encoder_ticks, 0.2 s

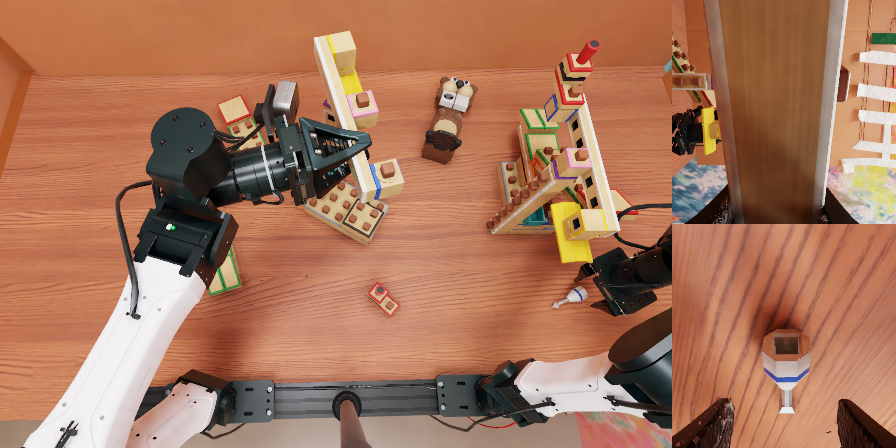R joints -49 99 64 -61 -2 17, 178 -452 58, -5 10 -99, -92 -38 0, 46. L joints -18 73 64 9 59 -90, 296 2 400, 23 -97 0, 0 0 100, 31. Camera 60 34 796, 34 -1 -94, -3 -100 0
1488,3177,2771,1354,2028,2246,46,1844,2883,2773,2155,2716,1024,31

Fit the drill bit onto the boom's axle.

1488,3190,2745,1386,2026,2240,46,1844,2883,2773,2155,2716,1024,0
